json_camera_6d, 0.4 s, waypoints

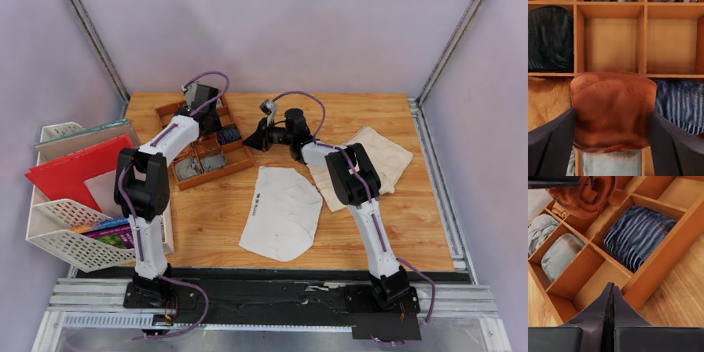R -60 -117 1108, -95 -14 29, 32 -48 81, 0. L -205 -158 1081, -26 -22 94, 93 -31 18, 59. Camera 958, -1 -51 -86
{"right": {"position": [-0.060, -0.117, 1.108], "rotation": [-0.023, -0.864, -0.502, 0.322, -0.482, 0.815], "gripper": 0.000}, "left": {"position": [-0.205, -0.158, 1.081], "rotation": [-0.255, -0.922, -0.291, 0.932, -0.315, 0.182], "gripper": 0.059}}

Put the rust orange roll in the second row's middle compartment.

{"right": {"position": [-0.059, -0.107, 1.120], "rotation": [-0.048, -0.877, -0.478, 0.350, -0.462, 0.814], "gripper": 0.000}, "left": {"position": [-0.205, -0.130, 1.116], "rotation": [-0.260, -0.941, -0.215, 0.936, -0.301, 0.183], "gripper": 0.048}}
